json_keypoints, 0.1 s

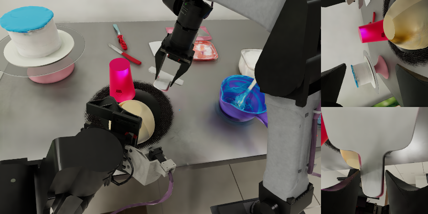R 355 -125 142, -5 23 -97, -47 -86 -18, 42. L 225 23 159, 82 -43 -38, -33 18 -93, 87. Camera -15 -19 502, 59 -16 -79, -17 -98 8
{"right": {"points": [361.9, -153.0, 258.7, 370.1, -98.2, 147.8, 340.7, -151.8, 136.6]}, "left": {"points": [126.4, 74.7, 203.9, 207.1, 32.2, 109.3, 242.4, 13.1, 208.3]}}

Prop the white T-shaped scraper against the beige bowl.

{"right": {"points": [359.1, -125.8, 265.9, 356.2, -73.3, 156.0, 331.0, -105.6, 149.1]}, "left": {"points": [127.8, 74.9, 203.3, 208.3, 32.9, 108.3, 244.3, 14.2, 207.3]}}
